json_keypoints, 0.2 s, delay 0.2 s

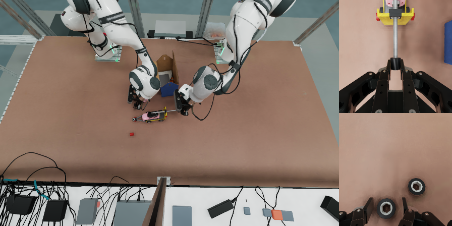R 467 -229 21, 0 -52 -85, -100 0 0, 51. L 537 96 102, 3 -32 -95, -99 -13 1, 20. Camera 839 28 932, -32 0 -95, -2 100 1
{"right": {"points": [467.1, -165.8, 123.4, 502.1, -228.7, 21.0, 430.9, -228.4, 21.3]}, "left": {"points": [533.6, 134.6, 215.5, 517.2, 93.4, 102.2, 556.9, 98.6, 101.7]}}

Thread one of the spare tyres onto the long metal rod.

{"right": {"points": [467.5, -165.5, 122.1, 502.8, -226.2, 18.4, 431.6, -225.2, 18.1]}, "left": {"points": [533.3, 134.4, 215.5, 526.9, 94.4, 102.1, 546.7, 97.0, 101.8]}}
